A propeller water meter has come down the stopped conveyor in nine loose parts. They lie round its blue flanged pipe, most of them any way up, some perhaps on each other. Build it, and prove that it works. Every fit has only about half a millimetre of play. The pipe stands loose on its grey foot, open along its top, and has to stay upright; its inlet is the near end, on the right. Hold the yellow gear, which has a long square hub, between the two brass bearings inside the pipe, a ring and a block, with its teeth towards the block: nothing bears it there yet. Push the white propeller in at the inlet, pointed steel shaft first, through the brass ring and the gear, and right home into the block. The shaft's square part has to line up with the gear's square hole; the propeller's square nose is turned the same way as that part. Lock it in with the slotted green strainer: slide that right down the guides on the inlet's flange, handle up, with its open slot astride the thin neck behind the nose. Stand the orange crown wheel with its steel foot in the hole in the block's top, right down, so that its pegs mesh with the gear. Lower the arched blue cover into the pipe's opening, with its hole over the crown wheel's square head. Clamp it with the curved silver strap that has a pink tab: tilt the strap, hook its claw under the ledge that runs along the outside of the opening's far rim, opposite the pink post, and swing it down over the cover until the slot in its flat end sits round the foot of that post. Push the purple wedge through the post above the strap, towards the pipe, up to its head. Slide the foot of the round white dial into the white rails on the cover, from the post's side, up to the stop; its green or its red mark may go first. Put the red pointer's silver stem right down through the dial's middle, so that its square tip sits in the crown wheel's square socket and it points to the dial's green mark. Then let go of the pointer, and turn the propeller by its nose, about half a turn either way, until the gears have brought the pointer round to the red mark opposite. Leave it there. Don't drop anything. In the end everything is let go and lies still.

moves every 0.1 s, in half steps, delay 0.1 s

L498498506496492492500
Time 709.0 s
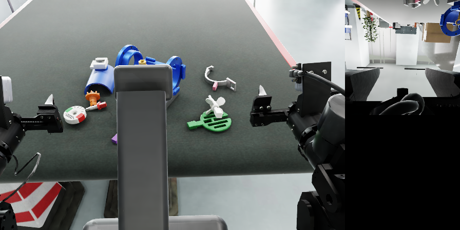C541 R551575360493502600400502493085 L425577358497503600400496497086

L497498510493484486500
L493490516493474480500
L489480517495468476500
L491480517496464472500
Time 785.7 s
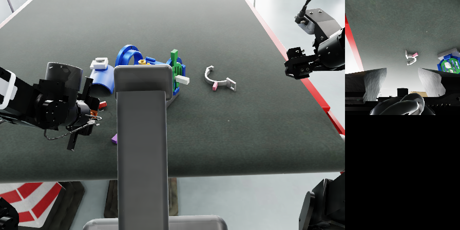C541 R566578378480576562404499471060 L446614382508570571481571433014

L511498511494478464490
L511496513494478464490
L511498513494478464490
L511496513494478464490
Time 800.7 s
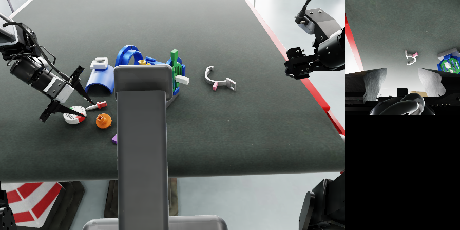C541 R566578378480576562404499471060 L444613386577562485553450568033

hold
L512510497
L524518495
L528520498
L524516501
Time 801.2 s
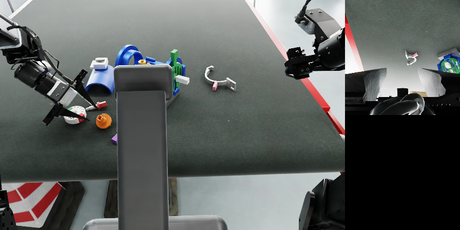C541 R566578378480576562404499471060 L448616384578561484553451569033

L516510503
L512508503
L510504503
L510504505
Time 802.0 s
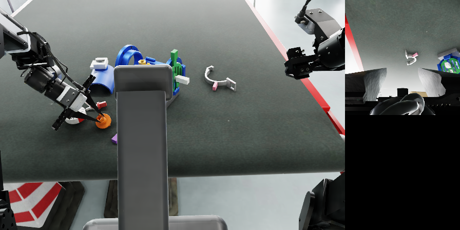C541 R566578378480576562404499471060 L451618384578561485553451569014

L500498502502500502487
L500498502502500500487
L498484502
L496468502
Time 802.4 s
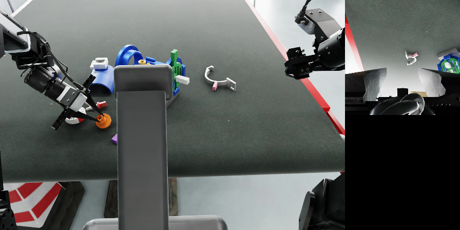C541 R566578378480576562404499471060 L451618384578561485553451569014

L486448503
L478440503
L484460499
L492484496
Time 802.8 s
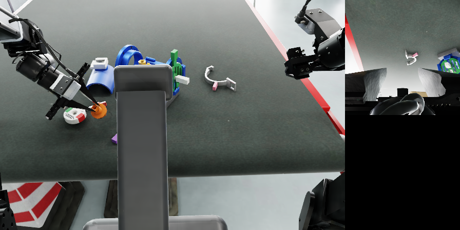C541 R566578378480576562404499471060 L448608386578561486552450569014

L498500496
hold
hold
hold
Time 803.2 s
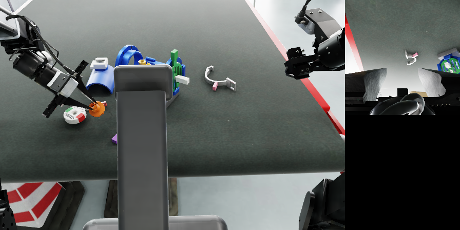C541 R566578378480576562404499471060 L448608385578561485552450569014

hold
L507492510496490498490
L515484519492478496490
L524474531491466489490
L530468540491460487490
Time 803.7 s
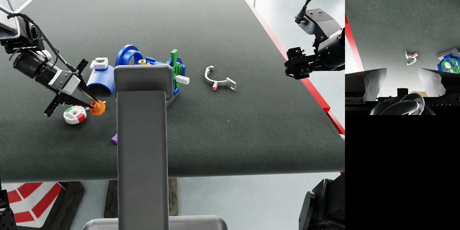C541 R566578378480576562404499471060 L450606388580560491544452576014

L530468542489458485490
L529466544489458485490
L529466544489458485490
L529464546489458485490
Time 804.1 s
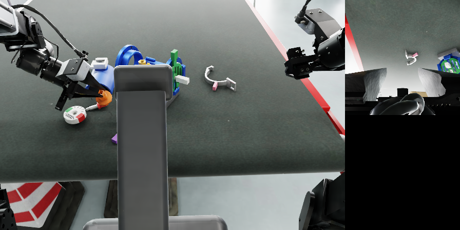C541 R566578378480576562404499471060 L455601395584554509517458589014

L529464546489458485490
L527464548491456485490
L527462548491456483490
L527460550491458483490
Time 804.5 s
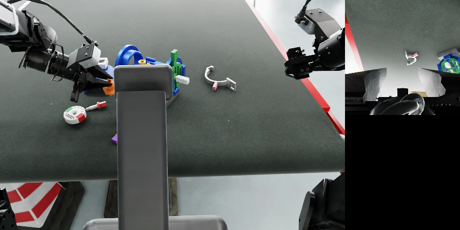C541 R566578378480576562404499471060 L459597401583550525493465593014

L525460550493458486490
L523462547493458488490
L523460549493458488490
L521460549493458486490
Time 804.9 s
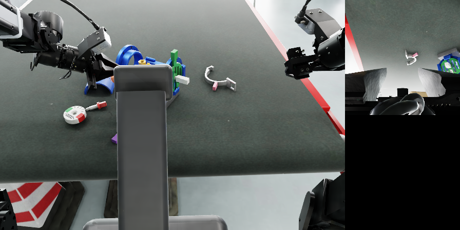C541 R566578378480576562404499471060 L463592408577548541468473591014

L521460547493456486490
L521458545493456486490
L523456545495458486490
L521456547495458486490
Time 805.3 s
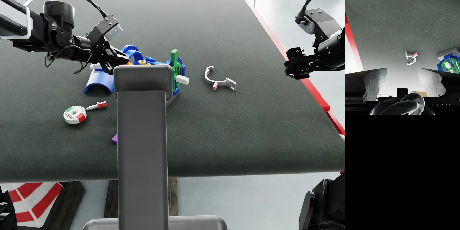C541 R566578378480576562404499471060 L468587415568547556444484581014

L521456547495456486490
L519450547497456486490
L519448547497458486490
L519450547497458486490
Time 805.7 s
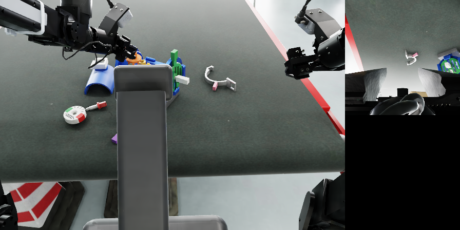C541 R566578378480576562404499471060 L471583422554549568424493565014

L518470541497462488490
L512490533497468490490
L505494524500480492490
L501494518504490494490
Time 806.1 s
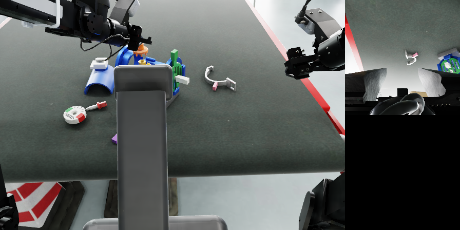C541 R566578378480576562404499471060 L474582426542551575413501549014

L501494514508496496490
L501496512510498499490
L501496512510498499490
L501498512508498498490
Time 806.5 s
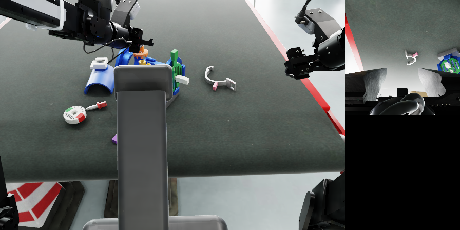C541 R566578378480576562404499471060 L474585427542552575412501548014

L503498512510498497490
L503494510510500497490
L503486510510500497490
L503482510510500497490
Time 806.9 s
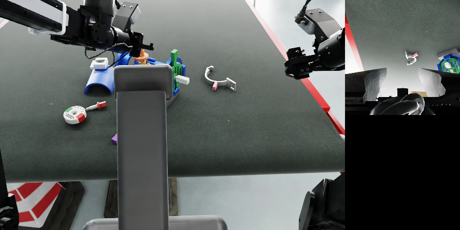C541 R566578378480576562404499471060 L474587427541551575412501548014

L503482510508500496490
L503482510508500498490
L501482510508500498490
L502484508508500498490
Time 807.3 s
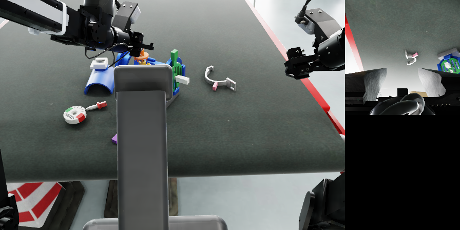C541 R566578378480576562404499471060 L474586427542550576412500548014

L502488506
L502494502
hold
hold
